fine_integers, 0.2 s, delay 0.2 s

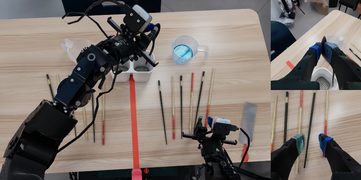R 237 -235 50, 83 -11 -55, -18 -98 -7, 22. L 446 -59 270, 62 -71 -34, -76 -65 -3, 5. Camera 140 7 754, 28 -2 -96, -5 -100 1
23651,-23499,4994,27256,-3056,14867,2157,44597,-5937,26987,20399,-9590,14452,539

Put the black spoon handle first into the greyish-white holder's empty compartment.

23089,-24541,4279,27273,-3333,13695,2242,44747,-6037,26414,20244,-10414,14833,0
